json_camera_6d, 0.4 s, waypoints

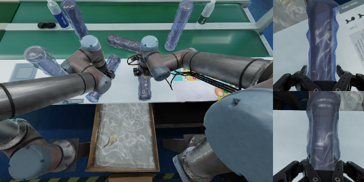R 49 -93 796, -2 36 93, -100 2 -3, 62. L -209 -95 795, -3 36 93, -93 -36 11, 88. Camera 743, 3 -36 -93
{"right": {"position": [0.049, -0.093, 0.796], "rotation": [0.031, 0.932, -0.360, -0.999, 0.022, -0.031], "gripper": 0.062}, "left": {"position": [-0.209, -0.095, 0.795], "rotation": [-0.375, 0.861, -0.344, -0.926, -0.360, 0.111], "gripper": 0.088}}

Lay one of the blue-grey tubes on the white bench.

{"right": {"position": [0.050, -0.092, 0.796], "rotation": [0.030, 0.932, -0.361, -0.999, 0.021, -0.031], "gripper": 0.088}, "left": {"position": [-0.209, -0.093, 0.794], "rotation": [-0.367, 0.864, -0.345, -0.930, -0.352, 0.108], "gripper": 0.046}}
